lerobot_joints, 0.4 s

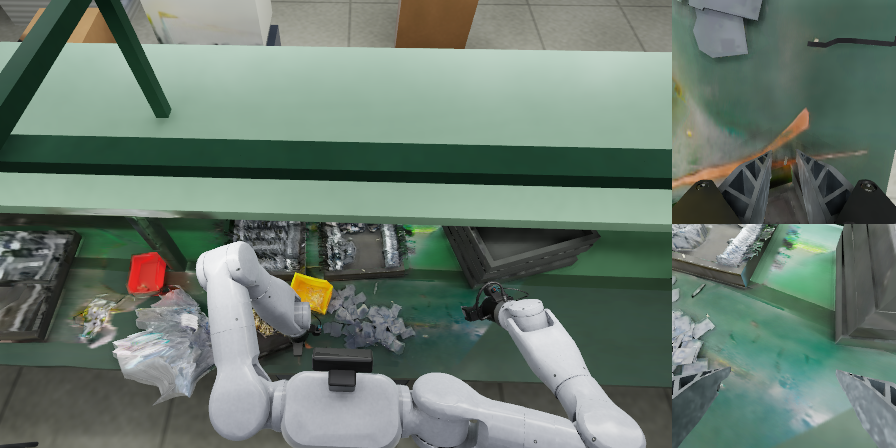R joints -43 18 15 -113 77 26 16, 346 -396 191, 50 22 -84, 39 -92 -2, 82. L joints 165 75 -108 -114 -87 22 7, 257 151 17, 0 0 -100, -100 -7 0, 19. Camera -103 -2 1382, 52 3 -86, 4 -100 -1
{"right_j1.pos": -43.2, "right_j2.pos": 17.6, "right_j3.pos": 14.5, "right_j4.pos": -113.0, "right_j5.pos": 77.0, "right_j6.pos": 25.8, "right_j7.pos": 16.0, "right_grip.pos": 99, "left_j1.pos": 164.8, "left_j2.pos": 75.2, "left_j3.pos": -108.3, "left_j4.pos": -114.4, "left_j5.pos": -86.8, "left_j6.pos": 22.2, "left_j7.pos": 6.8, "left_grip.pos": 23}

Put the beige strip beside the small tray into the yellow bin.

{"right_j1.pos": -43.2, "right_j2.pos": 17.6, "right_j3.pos": 14.5, "right_j4.pos": -113.0, "right_j5.pos": 77.0, "right_j6.pos": 25.8, "right_j7.pos": 16.0, "right_grip.pos": 99, "left_j1.pos": 165.5, "left_j2.pos": 76.0, "left_j3.pos": -106.5, "left_j4.pos": -113.7, "left_j5.pos": -86.9, "left_j6.pos": 20.0, "left_j7.pos": 7.1, "left_grip.pos": 22}
